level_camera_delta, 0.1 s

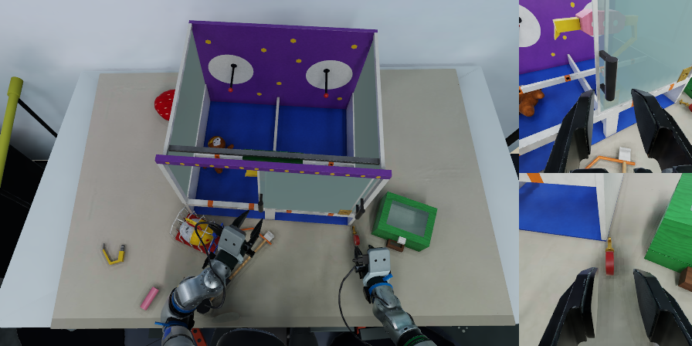R 261 997 199, -9 50 86, 99 -1 11, 34. L -28 854 243, 50 15 85, 86 -1 -50, 34. Camera 1044, -1 92 39, 100 1 0

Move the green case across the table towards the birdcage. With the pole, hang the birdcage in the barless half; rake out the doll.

R500491496501501501501 L500500500500500500501
